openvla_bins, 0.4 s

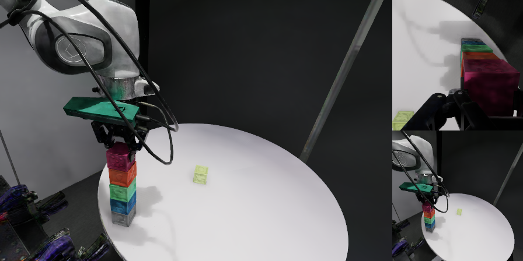R -196 67 527, -13 88 46, -98 -18 6, 49. Camera 573, 13 -88 -46

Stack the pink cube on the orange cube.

128 129 128 128 127 128 254
